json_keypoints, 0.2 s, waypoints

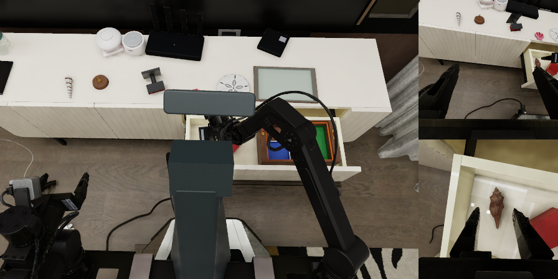R 392 -6 108, 45 29 -85, 23 -95 -20, 46. L 153 331 376, 91 -1 -41, 6 -99 14, 101. Camera -5 -12 1069, 36 0 -93, 3 -100 1
{"right": {"points": [338.2, -40.1, 209.8, 384.4, 26.0, 115.0, 399.6, -37.2, 101.5]}, "left": {"points": [43.7, 331.8, 424.6, 156.9, 271.3, 384.7, 150.0, 390.9, 367.3]}}

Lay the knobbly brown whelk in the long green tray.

{"right": {"points": [340.4, -35.5, 207.5, 386.4, 30.6, 112.7, 401.8, -31.7, 99.4]}, "left": {"points": [43.8, 331.2, 424.7, 157.0, 271.1, 384.3, 149.7, 390.6, 367.1]}}
